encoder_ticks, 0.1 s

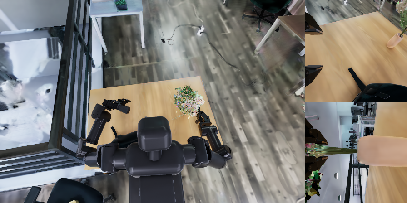R joints 8 -41 12 -79 142 18 -30, 496 -320 197, 84 54 -11, -54 84 0, 22. L joints -11 43 -15 -111 -26 -4 -74, 465 181 286, 33 -51 -79, -76 35 -55, 59. Camera -156 6 1469, 48 -2 -88, -6 -100 -1
2138,1581,2184,1145,3667,2251,1711,22,1918,2533,1882,788,1751,1997,1203,59

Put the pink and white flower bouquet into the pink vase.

2131,1590,2189,1164,3672,2259,1705,0,1918,2533,1882,788,1751,1997,1203,60
